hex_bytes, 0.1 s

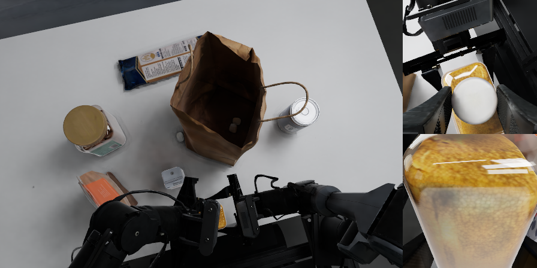R 37 704 -77, -90 38 -20, -22 1 98, 62. L 20 596 -79, 57 82 -8, -14 0 -99, 40. Camera 791, 2 99 17, 100 -2 0

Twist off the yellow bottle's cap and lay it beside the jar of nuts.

7FE7FA8018008008009A4800800800800800800B72
